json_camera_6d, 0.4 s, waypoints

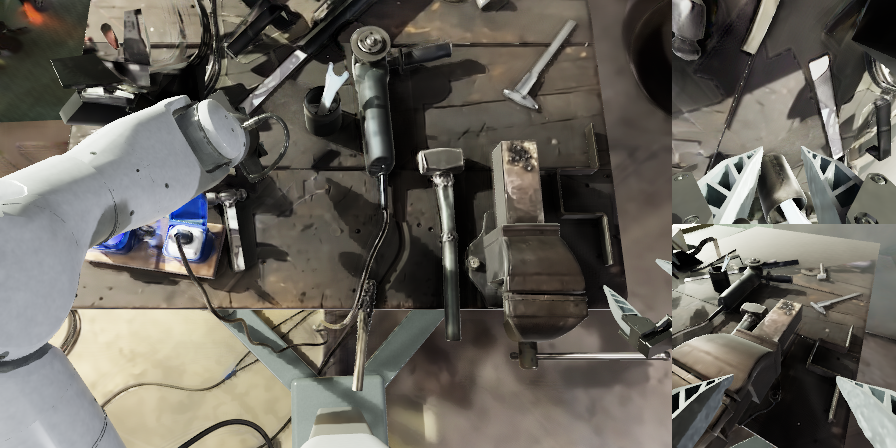R 402 73 689, -33 -56 76, 91 -41 10, 82. L -129 -151 859, 16 -20 97, -44 -89 -11, 31. Camera 888, 0 -26 -97
{"right": {"position": [0.402, 0.073, 0.689], "rotation": [-0.254, -0.721, -0.645, 0.907, -0.409, 0.099], "gripper": 0.082}, "left": {"position": [-0.129, -0.151, 0.859], "rotation": [-0.885, 0.405, 0.232, -0.437, -0.893, -0.108], "gripper": 0.031}}

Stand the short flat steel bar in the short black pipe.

{"right": {"position": [0.402, 0.073, 0.689], "rotation": [-0.254, -0.721, -0.645, 0.907, -0.409, 0.099], "gripper": 0.082}, "left": {"position": [-0.170, -0.129, 0.872], "rotation": [-0.984, 0.128, -0.124, -0.137, -0.988, 0.072], "gripper": 0.030}}
